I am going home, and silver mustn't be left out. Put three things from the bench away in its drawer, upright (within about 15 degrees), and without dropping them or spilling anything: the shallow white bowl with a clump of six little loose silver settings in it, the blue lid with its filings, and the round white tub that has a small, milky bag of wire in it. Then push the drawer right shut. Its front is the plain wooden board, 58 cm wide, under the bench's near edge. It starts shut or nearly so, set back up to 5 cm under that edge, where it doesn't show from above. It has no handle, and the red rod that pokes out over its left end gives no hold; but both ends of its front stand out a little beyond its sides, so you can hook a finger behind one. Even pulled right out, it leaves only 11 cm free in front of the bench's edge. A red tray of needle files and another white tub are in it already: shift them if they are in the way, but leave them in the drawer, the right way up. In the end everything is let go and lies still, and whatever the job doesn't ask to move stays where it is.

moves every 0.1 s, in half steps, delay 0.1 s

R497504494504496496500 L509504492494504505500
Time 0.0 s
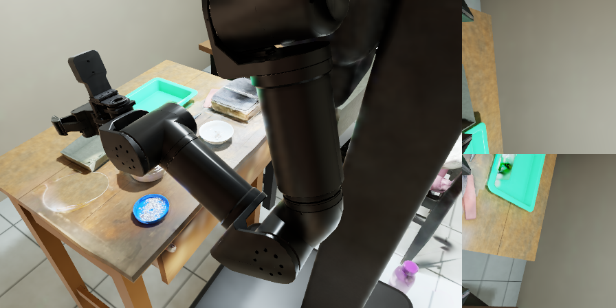C542 R509603513422557527531498595108e602599442 L414608409430528565568499574107e521602322

R496506487507490493500 L516508482488508508500
R494512476515482486500 L532518470480512513500e493466413
R493516469519478482500 L540522461475516520500e494454394
R493520463521474481500 L550530457471520522500
R493520463521474481500e553464546 L550530457469518520500
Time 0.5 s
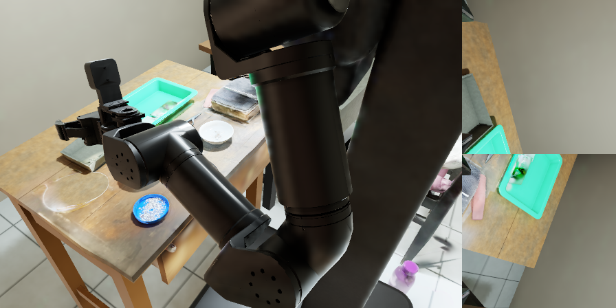C542 R508605508425561524518484597108e608596447 L419611402432529567573519566107e521595308

R493520463521476481500e548462551 L548528455471518519500
R492520461521474481500 L546526455472518520500
R492520461521474481500 L547528454472518520500
R493518463519474480500 L547530454472518520500
R492518461519474480500 L546530452469518520500
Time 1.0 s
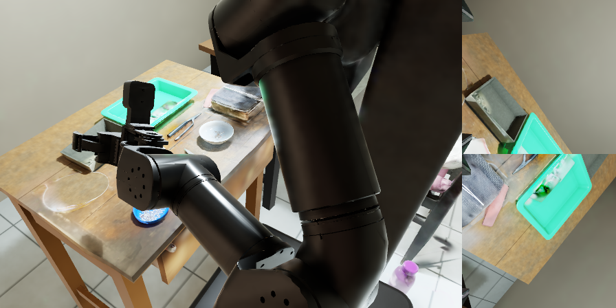C542 R506610500431569520493465593108e618587459 L430616392437533570575548545107e523582290

R490516463521474481500 L544530451469518520500
R489516464522472482500 L546528452472518520500
R490516466522472482500 L546528452475518520500
R491516464519472482500e478472564 L546530452474520519500
R489516464518472484500e469476561 L544530451472520520500
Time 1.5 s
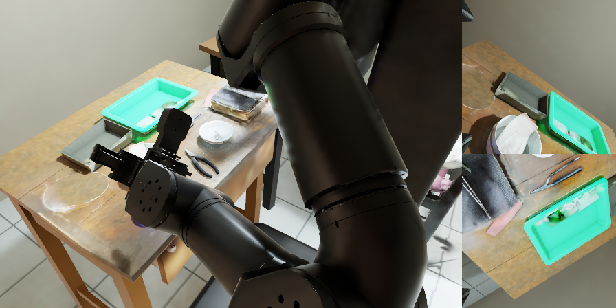C542 R504614491439577519466452581108e617578477 L441622381441537572568571519107e524567279

R489518464516472482500 L544528451474520522500
R490518466516472482500 L546530452475520520500
R489514467518470484500 L544530451474520522500
R489516467516470485500 L544528451477520522500
R490516468515468484500e466494526 L546528452477520522500
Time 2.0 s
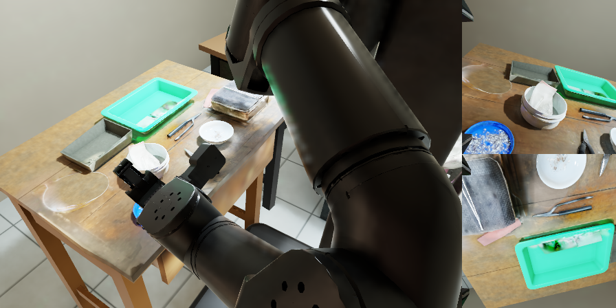C542 R501618482446583516440449562108e608572491 L451628369446541573552585490107e524554273

R490516468515468484500e470502517 L544528451475520520500
R490516468513470485500 L544528454475522520500
R489516467513468485500 L543528452477522522500
R488516470513468485500 L541532453477520522500
R488516470512470486500 L539536456477520522500
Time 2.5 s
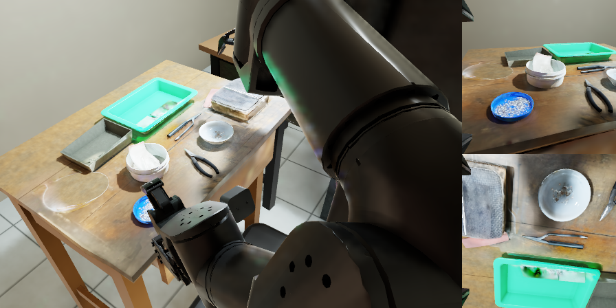C542 R499622474455588512419453535108e600572496 L462634358451545574528589464107e525545271

R488516470512470486500 L537538460478522520500
R490516468513468485500 L537540460479522522500
R488516470512468486500 L534544463479522522500
R487516471512468486500 L533548464479522522500
R488518473512468486500 L527550470481522523500
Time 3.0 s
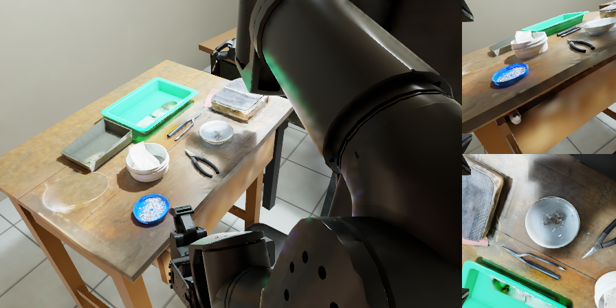C542 R497626465464593510407463505108e592574497 L471643349456550575499583444107e526544271

R488518473510468488500 L524554473482522522500
R488520475508468488500 L524556475482522522500
R488522475506468486500 L521556475481524523500
R490524477508468488500 L518556481484524523500
R490524477506468489500 L513558482484524523500
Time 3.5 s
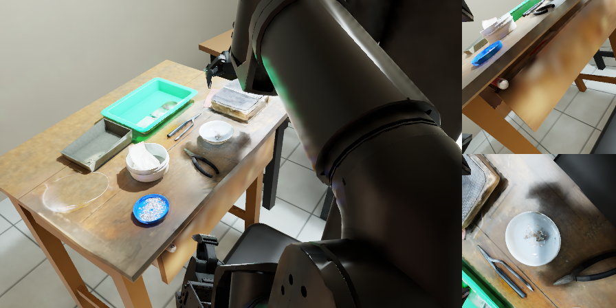C542 R495632458472596508406475475108e584576498 L477656343462554575469569435107e526550272

R491526478505466487500 L509558489484524523500
R489526480505466487500 L503556494484524523500
R489526480505466487500 L497556500485524525500
R489528480502466487500 L493556504485524525500
R488528481503466489500 L488556511486524524500
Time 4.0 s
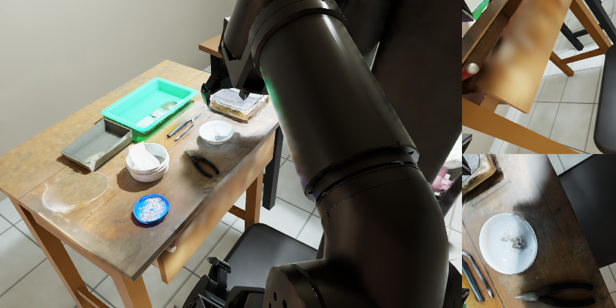C542 R493639452482598504417487446108e575576498 L479670341467557575440549437107e525561276

R488528481503466489500 L482554516486524524500
R489526480503468489500 L479550519486522524500
R491520487505474490500 L479542519489520518500
R493516487503480492500 L481534518492516515500
R496510493502490496500 L487518512495508510500
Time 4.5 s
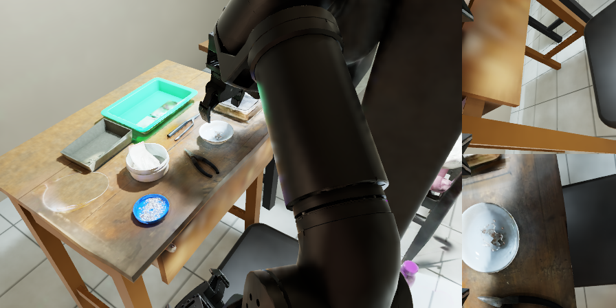C542 R492645447490600502434495425108e564577497 L476683344472560575420529447107e521572282

R496508496502492496500 L493514510497506506500
R499510496502488496500 L494516508495508507500
R497508494500488497500 L490516510497508508500
R497508494500492497500 L493514510498506507500
R496506496500494497500 L494512508497504506500
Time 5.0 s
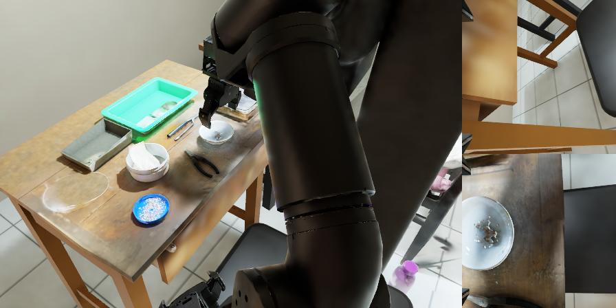C542 R491647445493600503441498420108e560577496 L474687347473561575415521452107e519576285

R499506496500494497500 L495510507498504504500
R497504497501494499500 L496510504498504504500
R499504496501494499500 L496510504497504503500
R499504496500494497500 L495508507497504503500
Re489492502 L496506504
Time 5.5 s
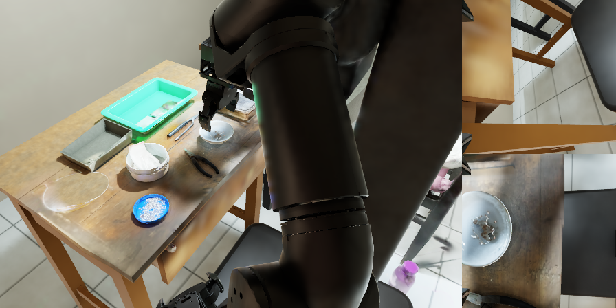C542 R491648444495600503445499416108e558577495 L473689348474562574413517455107e518579287

Re493492504
hold
hold
hold
L497508514498504504500
L492516527498506507500
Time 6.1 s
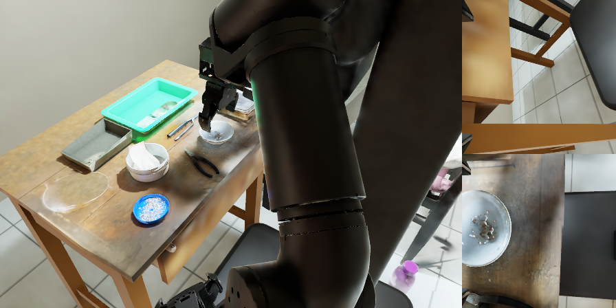C542 R490648444496600503446500416108e556576496 L472690348474562574412516456107e517580288

L484526545498508513500
L479536554495512515500
L481526545497508511500
L480526543498508510500
L483534549497510511500
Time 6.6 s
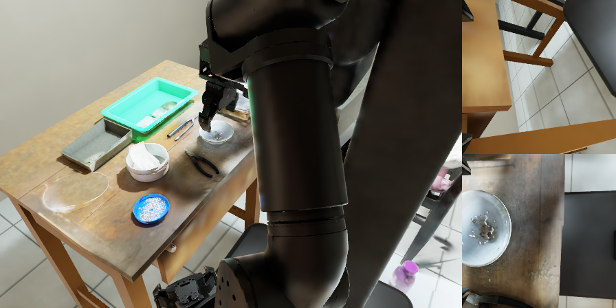C542 R490648444496600502446500416108e556576496 L469697358474562574407506463107e515587295

L479534554498506510500e460534545
L480530546500504506500e457528539
L487530536
L486528535
L493514528
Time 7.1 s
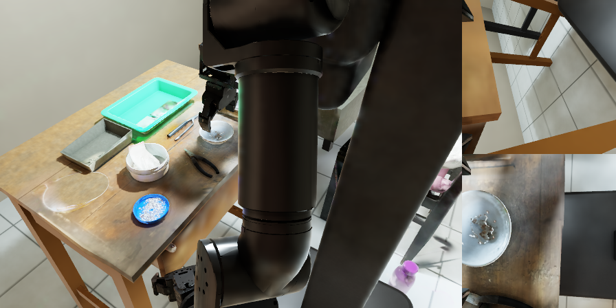C542 R490648444496600503446500416108e556576496 L465705370475562575405500468107e507595305

L497504517e480500505
L501500510e479496495
L505500514
L514500506
L520498498
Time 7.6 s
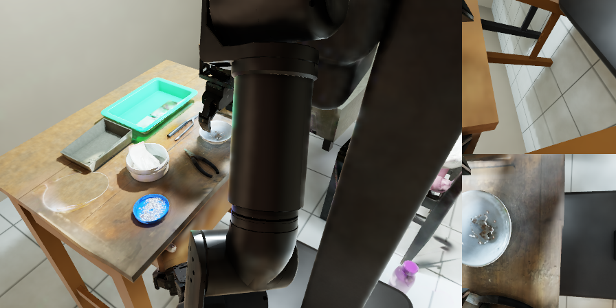C542 R490648444496600503446500416108e556576496 L465706373474562574405500468107e505596307

L537500487499504499500
L553502478497510497500e495486477
L569502469494516497500e490482471
L579504462494522497500
L558502477497514497500
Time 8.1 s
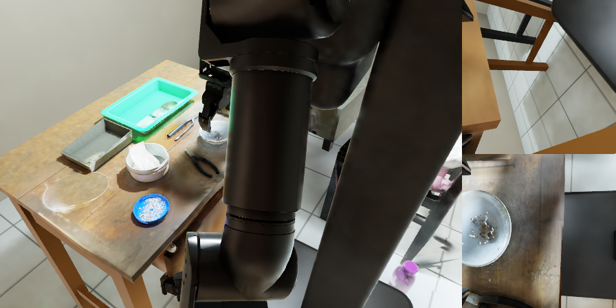C542 R490648444496600502446500416108e556576496 L473706368478563574404498473108e504593303

L562502476496514496500
L569502469494518497500
L560502474496514496500e488486484
L565502473497512494500e486488485
L572502469496516496500
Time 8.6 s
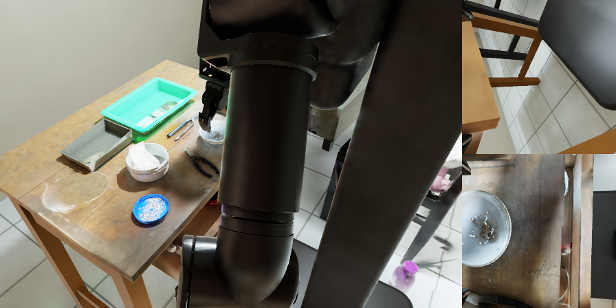C542 R490648444496600502446500416108e556576496 L483706360486566573402498483108e504590299

L560500477497512497500
L563500477499508496500
L563500477499508496500
L565500476499508496500e497494494
L550500486499506496500e492496497
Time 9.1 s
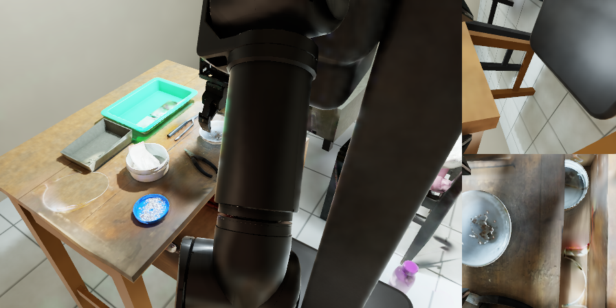C542 R490648444496600502446500416108e556576496 L493706353490568572401498489108e504588297

L544500489499506496500
L538500494
L540498493
L541498492
L537498493e494500503
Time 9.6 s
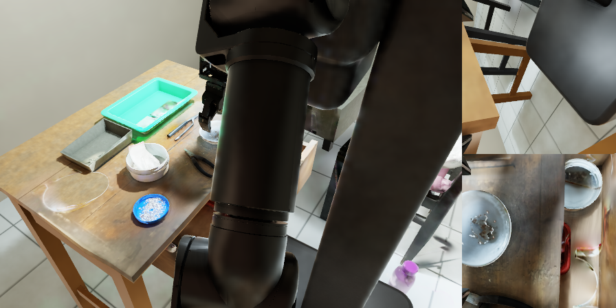C542 R490648444496600502446500416108e556576496 L500706349492569572401498490108e503588296

L534498496e490502504
L534500496500506497500
L534500496
L536498494499504496500
L535500497500504494500
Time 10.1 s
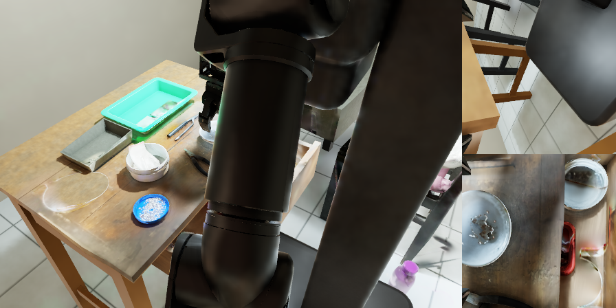C542 R490648444496600502446500416108e556576496 L501706349490569572401497489108e502588296

L535498497500504494500
L535500497500504494500
L535500497500506494500
L535500497500506494500
L535500497500506494500
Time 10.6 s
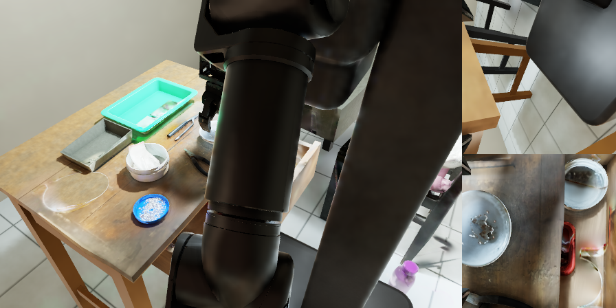C542 R490648444496600502446500416108e556576496 L501706348490569572401497489108e502588296

L535500497500506494500
L535500497500506494500
R497508506 L533496491499504496500
R493516510500502500500 L532492487499504496500
R491528511 L525478474500504494500
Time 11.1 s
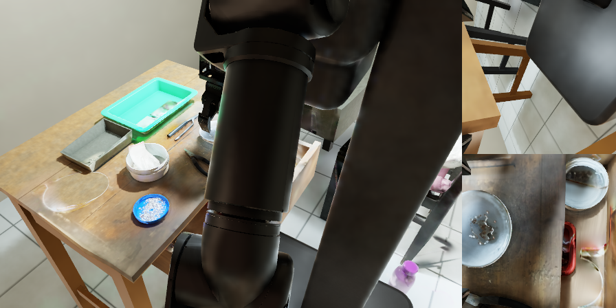C542 R490650445496600502445500416108e556577495 L501706348490569572401497489108e501586294

R491538508501502501500 L518468467499504493500
R497542506 L517454465493498493500
R503542500 L515444472490492493500
R503532497 L515432484489486488500e448422453
R504526496 L513426488486480488500e445420461
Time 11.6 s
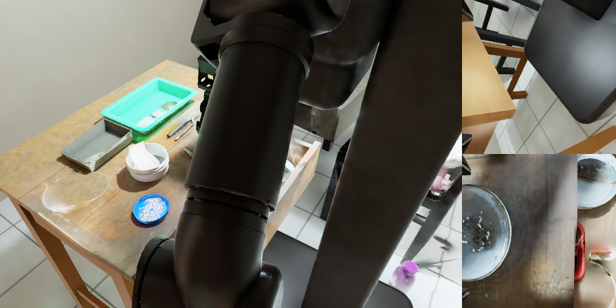C542 R488658447495600503444500417108e555578494 L502696341490573567401501485108e496575286

R502516496 L516444496492488491500
R503508497500500497484 L514444501490488490500
R502502496500500500484 L507436493485482490500
R500500497500500500488 L509448498490488493500
R500500497500498500494 L510448505490488493500
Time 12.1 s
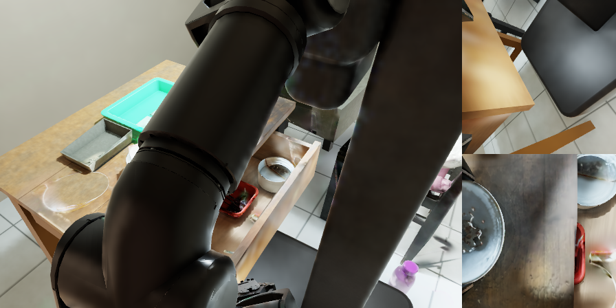C542 R489661447496600503444500417099e555579493 L503681339487581557404505471108e485560280

R500500497500498500494 L503436503485480490500
R501500499500500500494 L504448507492486491500
R501474499500500500504 L502446514492488491500
R501450499 L495434513483480491500
R494436500 L492420524483478491500
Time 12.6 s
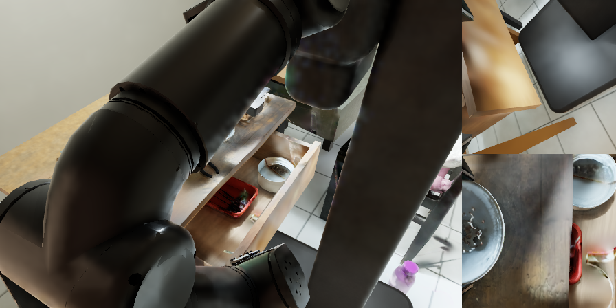C542 R490658446497600503444501417099e555579493 L503668340485588545410508456108e478549279

R493434504 L493418531485478490500
R494460503 L493450522493488493500
R494484503 L497480514
hold
hold
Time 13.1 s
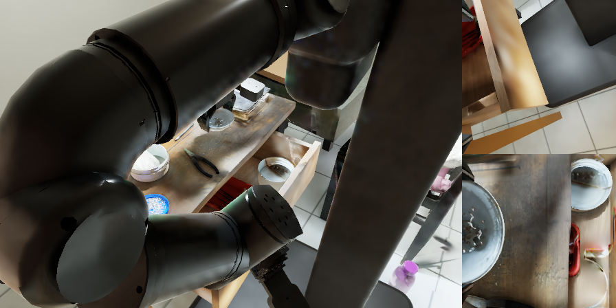C542 R489649446496600503444500417099e556576495 L502656343486592536416509446108e472540281

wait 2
R508498482 L497498503
R516498464 L496498504
R529502440 L490494510497498500500
R535504432 L482490513494496497500
R537504428 L477486519494494497500
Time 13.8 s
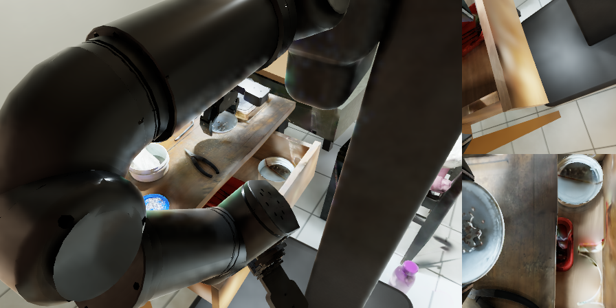C542 R492648439495600504444501417099e556579494 L500656344486593534417508444108e471539281

R535502429 L472484523496494498495
R534502428 L474484524496494498495
R535502429 L472484523494496500500
R537502428e488518475 L472482523493496498500
R537502428e485516475 L469482526494494497500
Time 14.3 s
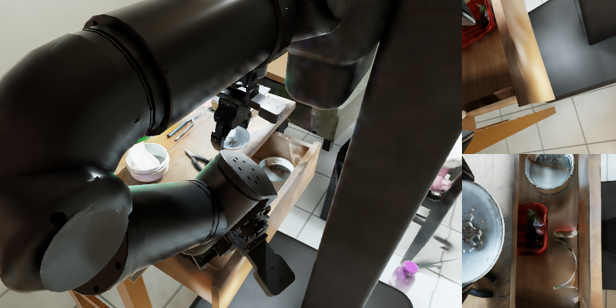C542 R500648423495600504443500418099e557586487 L495652349488595528421507439103e469538282

R532502432 L469482526496494498500
R530510432 L466484526496494498495
R531518428 L464484528494494497495
R526516446 L469486526497496500500
R517528454e483510475 L468488530497494500500
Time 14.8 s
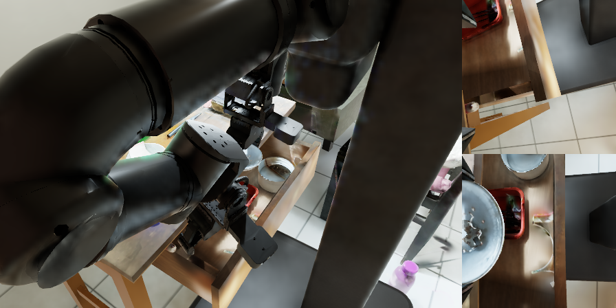C542 R507650407495600503444500417099e554591478 L487648354489597522425506434099e468538283

R512544454e478510471 L466490528492492497500
R503560459 L453492538493492498500
R497568470 L452494536494494500500
R498550483 L464496525497496500500
R496550484 L466498526497494500500
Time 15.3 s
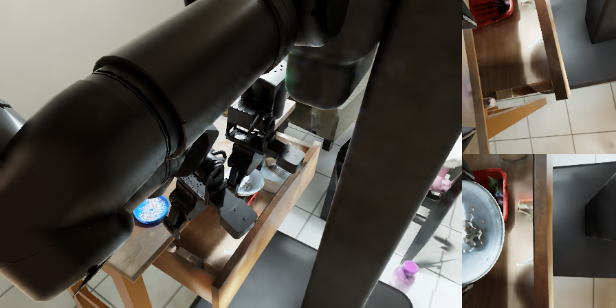C542 R508662398496600503444500417099e551594471 L480646361491599515429504430099e468545285

R491562481 L466502526493494498500
R493554487 L469502526496496498500
R493554487 L464500528496494498500
R489562483 L459500530494492497500
R496544487 L468500524497494500500
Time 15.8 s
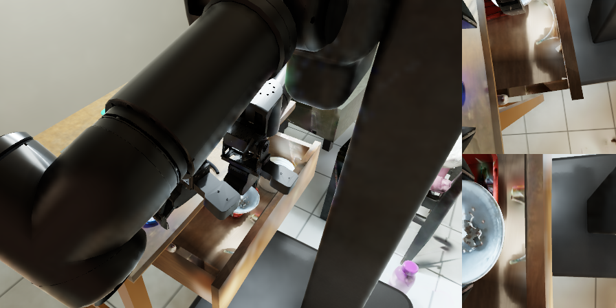C542 R504678394495600503444500417099e549596464 L472646367494599509433503426099e467555289

R500544489 L467502523497494500500
R498560486 L465502527494494497500
R502572490 L453504535494494497500
R503572494 L453506538496494498500
R506566497 L458510534
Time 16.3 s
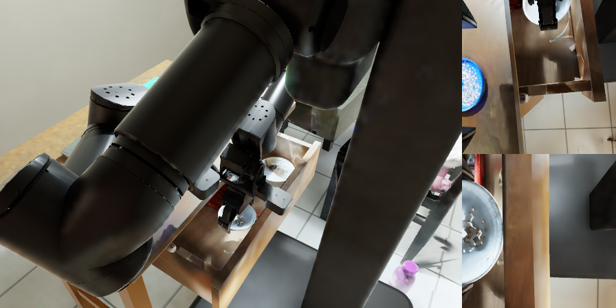C542 R503692392495600503444500417099e548598456 L462647374496600504437500422099e466564295

R506556497e510512464 L468510527
R504544496e511510468 L474508519
R504524496 L485506511
R503520497 L490506510e502518514
R500522497 L490506510e501518516
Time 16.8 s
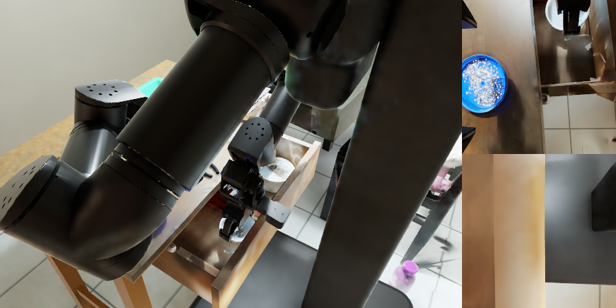C542 R504701392496600503444500417099e548600450 L457648378495600504437500422099e464570301

R503522497 L490508510
R504518496 L490506507
R504516496 L493504507
R504514496 L494504505
R502512496 L494504505
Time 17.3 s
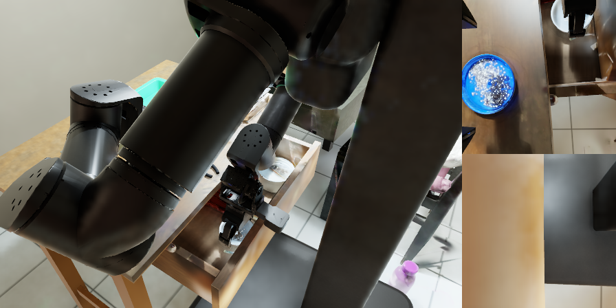C542 R504706392496600503444500417099e548600447 L454649380495600504438500422099e464572303

R502512496 L494504505
R503512494e509504486 L494504505
R504508496e513506488 L497504503
R506504495
R502500496
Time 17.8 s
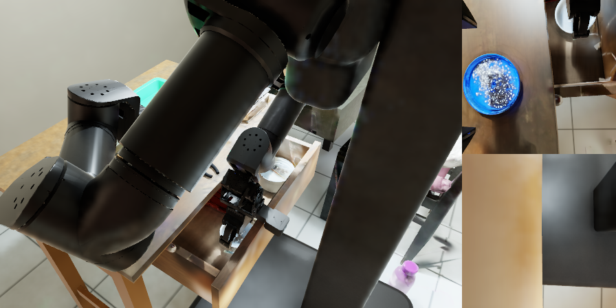C542 R504708392496600504444500417099e549601445 L453650381495600504438500422099e464573304

hold
R502500496
R502500496
hold
hold
hold
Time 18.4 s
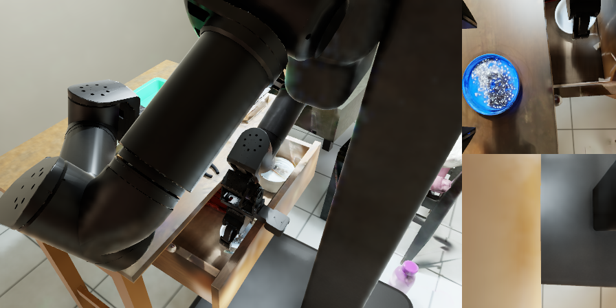C542 R504708392496600503444500417099e549601444 L453650381496600504437500422099e464573305

hold
R500504500 L499508496
R500506500 L496514493499500499500
R501504499499502499514 L498528489
R501502499499502499509 L496538490
R503480500500500500508 L500540492
R503458500 L504538496
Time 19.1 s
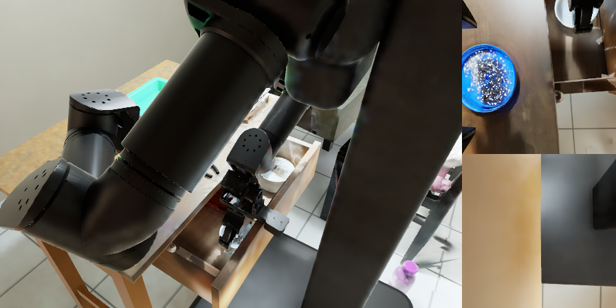C542 R504708391496600503444500417106e551601444 L452656380495600504437500422099e464574305

R507454507 L506532497
R509458516 L506526497
R525474539501502501477 L504516496499498499478
R538486552503500503477 L506506497499498499478
R531496542503500500482 L504502499500500500483
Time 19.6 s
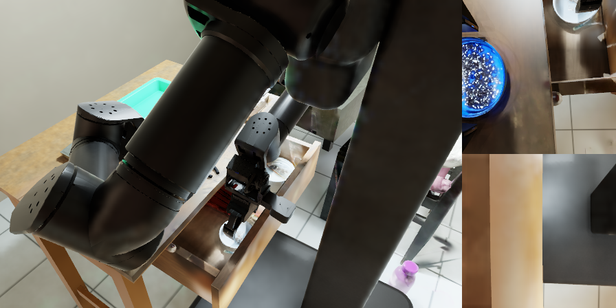C542 R508699396494600503444500417096e557602453 L452662379496600503438500422088e465576306

R534498537500500500475 L503502500500500500494
R539498548500500503479 L504502499500500500494
R536502548501500501485 L504502499499500499495
R530510538503500503485 L504490499499500499505
R525516539504500504488 L503478497
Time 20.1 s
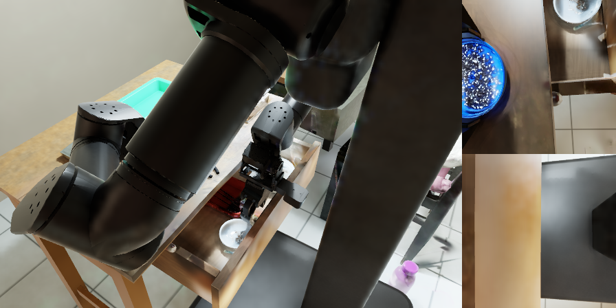C542 R516698407493600504444500417063e565600464 L452662379496600503438499422082e465576306

R518524540505500506489 L497468500
R502522531505500509495 L494466503
R486514526507500507500 L496466504
R481508523508500509500 L497468503
R469502523508500512500 L503474503
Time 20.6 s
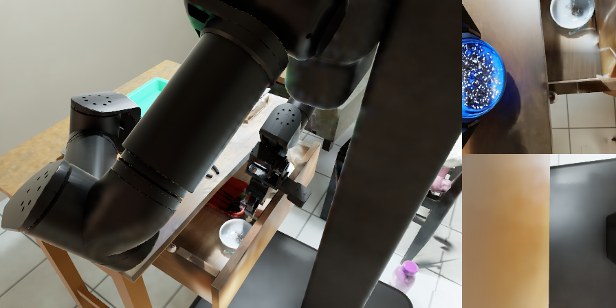C542 R516703415486599509444500417051e568599467 L453655379497600502438500422082e465574305

R471500522508500512500 L510478502
R491476514501500501500 L520486501501498501500
R514452501495500491500 L524490500
R523438504492500488500 L528494498500498500500
R524434511492500488500 L528494498
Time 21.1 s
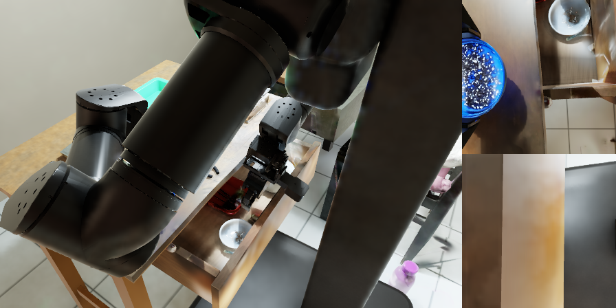C542 R516695417486599509445500417051e570598471 L458651379496600503439499421082e466573303

R514458512495500494500 L518496499
R512458516e526486525 L516496499500498500500
R525446524497500497500e534482534 L518494499
R527446524497502494500 L521494499
R523446525497502494507 L518496499500498500500
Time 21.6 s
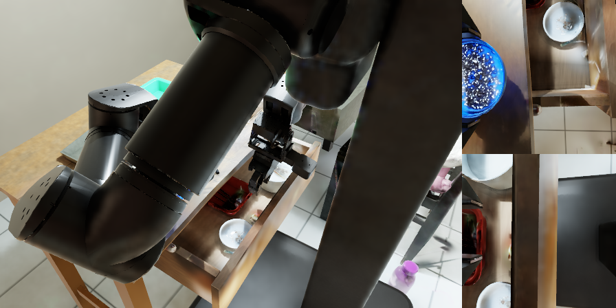C542 R521683421491599506444500417051e575593480 L463650380496600503440499420082e467573301

R523442525497500497507 L518496499
R520446528497500497505 L518496499
R513466518 L513496499
R509472516 L510498499500498500500
R512472513 L509498498
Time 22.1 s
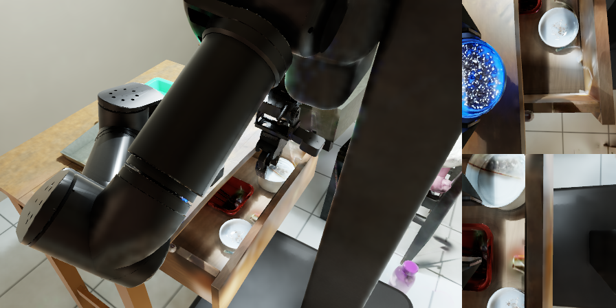C542 R525672425494600504444500417057e580588486 L466650380496600503441500419082e468574300

R511474515499500499500 L509498498
R508478512 L507496499
R507482513 L504498499
R507484507500500497500 L504498499
R505488509 L504498499
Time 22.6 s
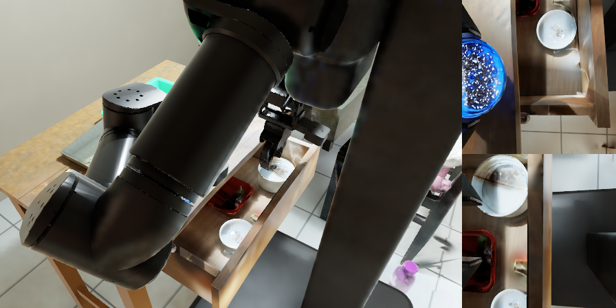C542 R528667428495600503444500417057e583585489 L468649380496600503441500419082e469574300

R501488507 L504498499
R504490507
R505490506 L501498499
R504490507 L501498499
R503494506
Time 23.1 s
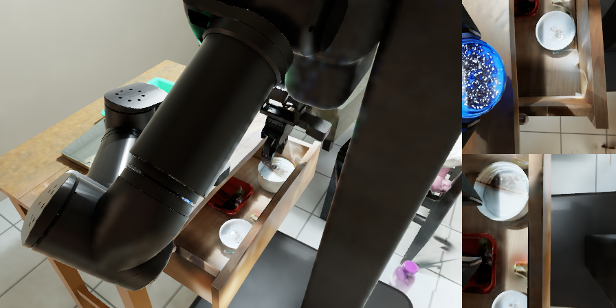C542 R529665429495600503444500417057e583584491 L469649380496600503441500419082e469574300

R500496503
hold
hold
R503500503 L519500509
R507500505 L537500520500498500500
R518500505504500507500 L561500534
